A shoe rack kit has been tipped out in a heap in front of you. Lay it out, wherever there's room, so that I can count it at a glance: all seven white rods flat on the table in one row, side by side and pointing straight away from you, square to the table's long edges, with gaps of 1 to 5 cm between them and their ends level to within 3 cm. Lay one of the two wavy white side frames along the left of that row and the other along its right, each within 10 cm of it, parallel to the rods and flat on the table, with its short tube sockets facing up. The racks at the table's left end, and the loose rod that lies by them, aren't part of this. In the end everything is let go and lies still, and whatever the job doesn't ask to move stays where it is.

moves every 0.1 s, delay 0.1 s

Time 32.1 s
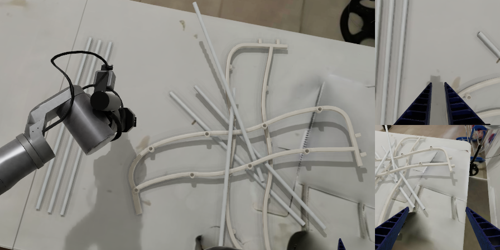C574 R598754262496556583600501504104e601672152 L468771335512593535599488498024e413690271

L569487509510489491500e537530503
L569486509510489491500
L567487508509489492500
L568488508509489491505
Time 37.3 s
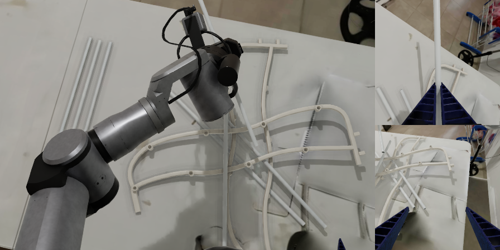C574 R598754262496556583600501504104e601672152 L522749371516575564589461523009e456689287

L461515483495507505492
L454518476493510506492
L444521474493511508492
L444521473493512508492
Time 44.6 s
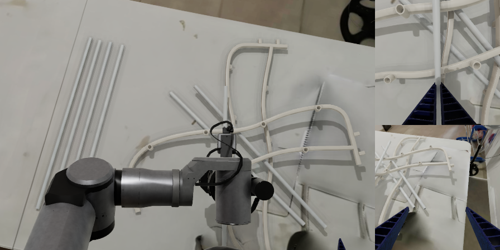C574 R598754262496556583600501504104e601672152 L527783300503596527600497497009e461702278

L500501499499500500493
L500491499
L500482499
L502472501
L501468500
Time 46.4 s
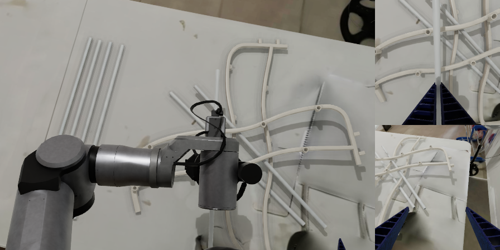C574 R598754262496556583600501504104e601672152 L513765306503597525600499493009e447691285

L444511525497504500493
L442512526497504501493
L442511526498503501493
L443511526498503501493
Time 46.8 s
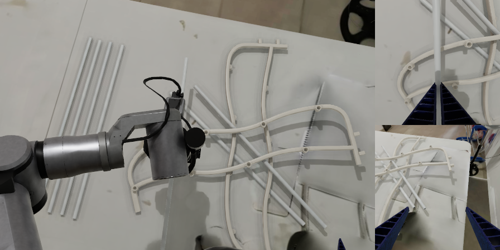C574 R598754262496556583600501504104e601672152 L490770317504598522599499486009e429687284

L444511526498503501493
L449510524498502501493
L451510522498502501493
L457510520e487499491
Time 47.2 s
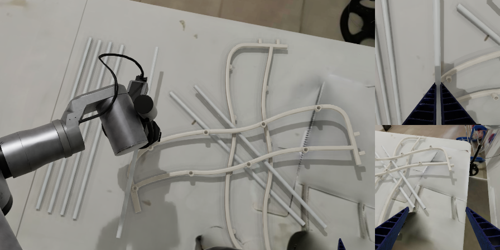C574 R598754262496556583600501504104e601672152 L470774327504598518598499481009e418682281

L459511519499501501493e490502492
L469517513498501500493
L475522511
L486525505499500500493
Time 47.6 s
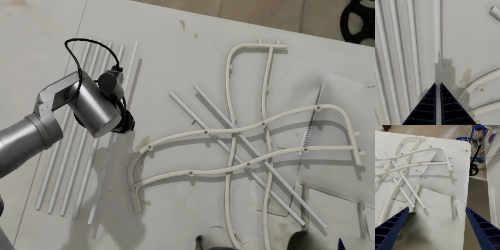C574 R598754262496556583600501504104e601672152 L456780334504598517598500479009e416683279

L493526501
L498522499
L499519498
L500513499
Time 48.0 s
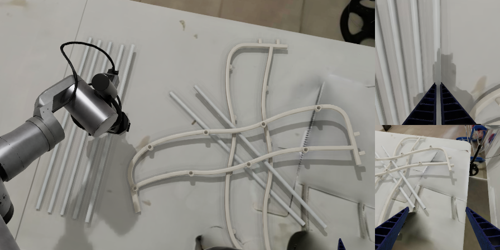C574 R598754262496556583600501504104e601672152 L455788334504598517598499479009e419687278

L499509498
L500505499500501500518
L500503498500501500518
L500502498500500501514
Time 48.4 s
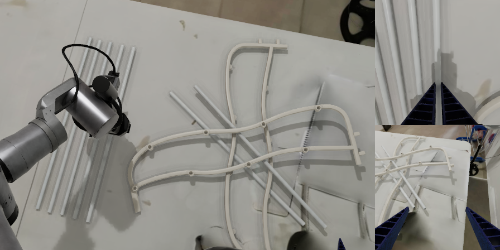C574 R598754262496556583600501504104e601672152 L455790334504598517598499478023e420688278

L500502498
L501501498
L502501499
hold
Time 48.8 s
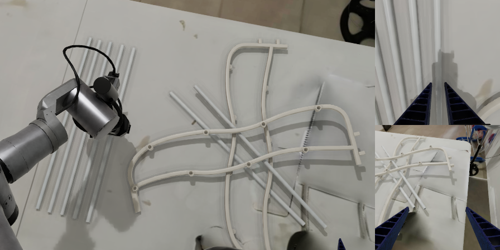C574 R598754262496556583600501504104e601672152 L455790334504599517598500479025e419688278

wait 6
L500488500
L500476500
L508464498501505499500
L517461493502509498500
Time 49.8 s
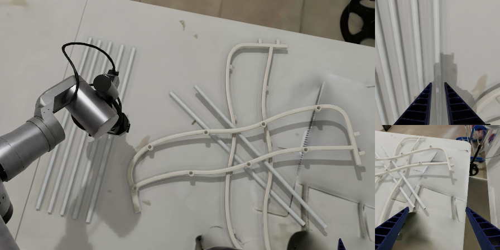C574 R598754262496556583600501504104e601672152 L455783333504599516597500476025e417685278

L530473487504516497500
L539487482504522496500
L545495476504525496500
L543496476505525497500
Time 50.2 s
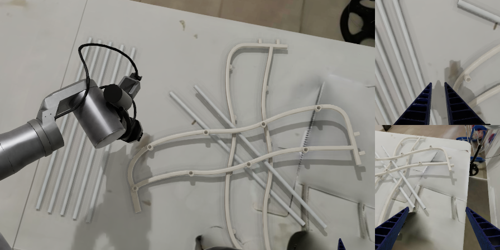C574 R598754262496556583600501504104e601672152 L470775327513597520587499450025e414682278

L545496474505526496500
L546496475504526496500e506511498
L545496476505526496500e509513499
L545496476505526496500
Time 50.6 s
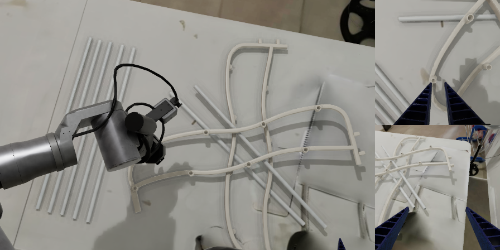C574 R598754262496556583600501504104e601672152 L488773317526595520562500421025e416685278

L544496475505526497500
L546495476505526496500
L543495478504524496505
L540496479504522497505
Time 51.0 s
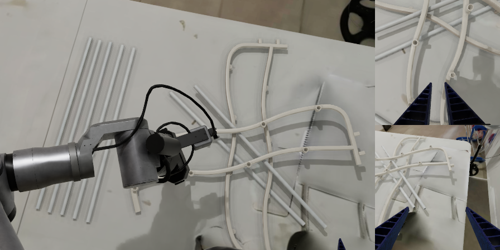C574 R598754262496556583600501504104e601672152 L505772308537592515529504404026e422687280

L531497484503517498500
L522497488502512498500
L510499495501505499500e505505499
L504500498e501505497
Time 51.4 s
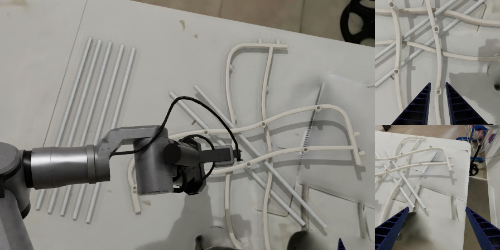C574 R598754262496556583600501504104e601672152 L515771303541590511511507401029e426689281

hold
hold
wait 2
L503509501
L507518502
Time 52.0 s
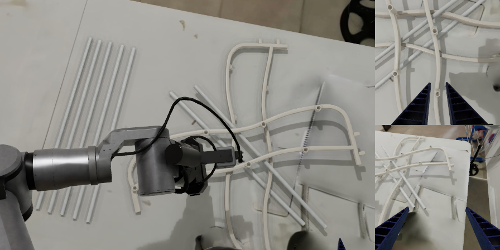C574 R598754262496556583600501504104e601672152 L516772303541590511512507401029e428691281

L509524502
L510524502
L508522502
L507520502
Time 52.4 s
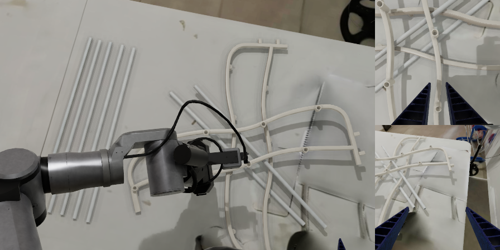C574 R598754262496556583600501504104e601672152 L520781304542590511512507401029e433695280

L505516502
L505513501
L503509500
L501506500
